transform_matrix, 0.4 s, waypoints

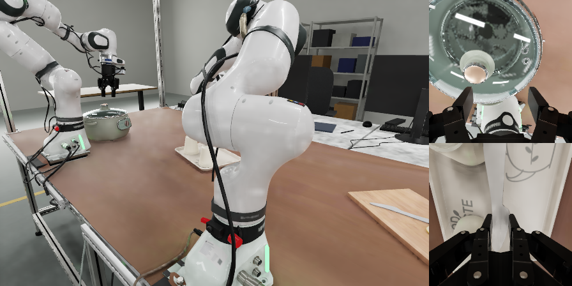R 426 -19 70, -3 0 -100, 98 -21 -3, 26. L 245 628 247, -18 -11 -98, 35 -94 4, 70. Camera -379 -819 469, 68 66 -33, 70 -72 0
right matrix: 0.213 0.977 -0.033 0.426 0.977 -0.213 0.001 -0.019 -0.006 -0.033 -0.999 0.070; gripper: 0.026
left matrix: 0.920 0.347 -0.180 0.245 0.331 -0.937 -0.113 0.628 -0.208 0.044 -0.977 0.247; gripper: 0.070

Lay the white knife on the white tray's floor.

right matrix: 0.228 0.973 -0.011 0.436 0.974 -0.228 -0.001 -0.010 -0.003 -0.011 -1.000 0.034; gripper: 0.000
left matrix: 0.913 0.357 -0.197 0.236 0.347 -0.934 -0.084 0.662 -0.214 0.008 -0.977 0.240
